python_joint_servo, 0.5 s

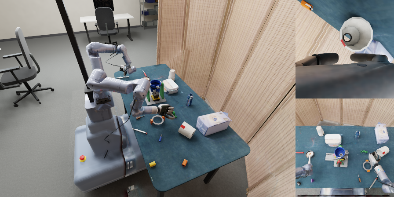R joints 55 -74 -15 -104 -39 69 -121, 457 -335 106, 45 -81 -38, 65 58 -48, 20, tips -7 110 107, -24 130 133, -28 82 82, -48 88 81, -64 89 70. L joints -63 -93 1 -65 -71 92 49, 245 501 39, -29 1 -96, 7 100 0, 24, tips -17 107 106, -2 128 134, 8 89 66, 27 85 67, 45 85 61. Camera 66 -923 873, 24 73 -65, 95 -32 -1
right.servo_j([0.965, -1.297, -0.261, -1.817, -0.674, 1.204, -2.118])
right.gripper.move(0.020)
right.move_thumb(-0.007, 0.110, 0.107)
right.move_index(-0.024, 0.130, 0.133)
right.move_middle(-0.028, 0.082, 0.082)
right.move_ring(-0.048, 0.088, 0.081)
right.move_little(-0.064, 0.089, 0.070)
left.servo_j([-1.106, -1.623, 0.022, -1.131, -1.231, 1.603, 0.851])
left.gripper.move(0.024)
left.move_thumb(-0.017, 0.107, 0.106)
left.move_index(-0.002, 0.128, 0.134)
left.move_middle(0.008, 0.089, 0.066)
left.move_ring(0.027, 0.085, 0.067)
left.move_little(0.045, 0.085, 0.061)

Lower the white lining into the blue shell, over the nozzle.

right.servo_j([0.917, -1.406, -0.265, -1.673, -0.613, 1.240, -2.148])
right.gripper.move(0.027)
left.gripper.move(0.032)
